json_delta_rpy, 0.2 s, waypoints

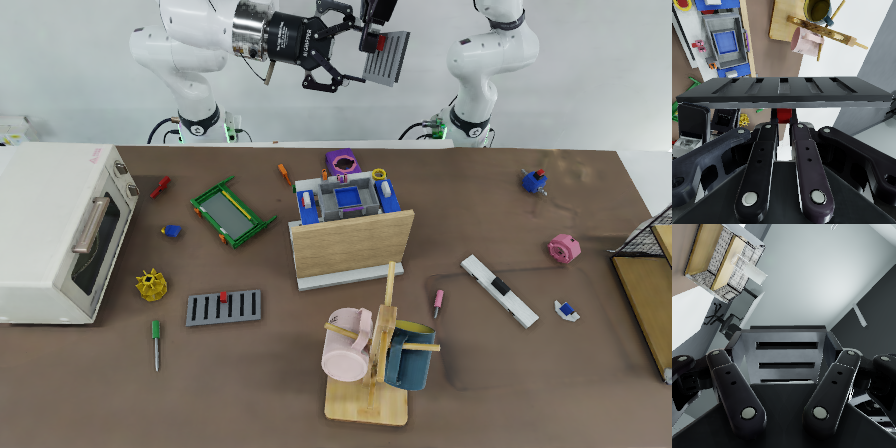R 401 37 479, 19 98 -11, -54 19 82, 72. L 449 30 532, 54 -21 -82, 84 15 52, 12. Camera 1031 -35 884, -58 3 -81, 1 100 2

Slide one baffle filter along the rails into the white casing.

{"right": {"position": {"x": 0.1, "y": -0.1, "z": -0.1}, "rotation": {"roll": -0.2, "pitch": -0.1, "yaw": 0.3}, "grip": 0.97}, "left": {"position": {"x": -0.8, "y": 0.3, "z": 0.3}, "rotation": {"roll": 0.2, "pitch": 0.1, "yaw": 0.6}, "grip": 0.00}}
